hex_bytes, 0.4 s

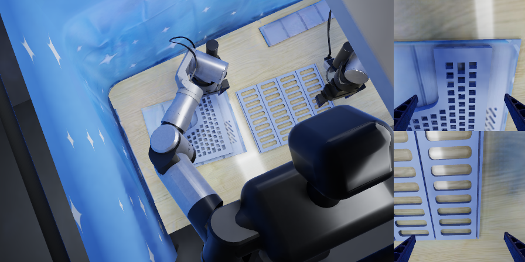R 485 1289 358, 0 100 -9, 95 3 32, 103. L 28 1286 370, 1 100 0, 96 -1 28, 103. Camera 1373, 0 98 19, 100 0 0

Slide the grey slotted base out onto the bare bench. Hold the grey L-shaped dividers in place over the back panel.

done
